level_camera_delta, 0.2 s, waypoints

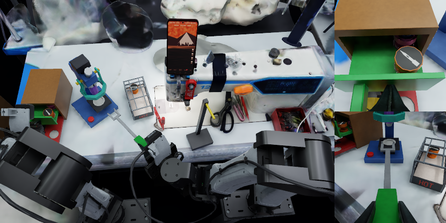R -67 716 274, -66 27 70, 73 0 69, 21. L -403 731 349, 0 57 82, 100 1 0, 0. Camera 826, 0 88 47, 100 0 0

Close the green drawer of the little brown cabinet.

R500500500500500500479 L494501529500496500500
